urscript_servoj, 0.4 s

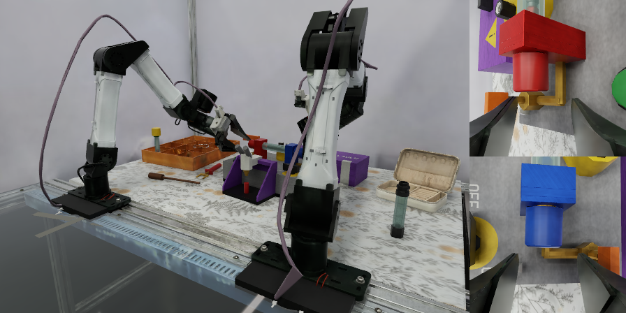R joints 6 104 75 -39 -49 -71, 387 -157 123, 19 78 -60, 98 -12 16, 51. L joints -17 102 51 19 50 79, 402 74 116, 31 -88 -36, -64 9 -77, 47. Camera -482 -471 350, 81 53 -26, 55 -84 -1
servoj([0.1023, 1.8105, 1.3153, -0.6808, -0.8486, -1.2410]) # right
rq_move(115) # right
servoj([-0.3048, 1.7821, 0.8980, 0.3269, 0.8737, 1.3744]) # left
rq_move(125) # left

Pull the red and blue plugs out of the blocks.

servoj([0.0912, 1.8056, 1.3474, -0.7330, -0.8934, -1.2294]) # right
servoj([-0.3117, 1.7486, 0.8795, 0.3559, 0.8336, 1.3808]) # left
rq_move(119) # left
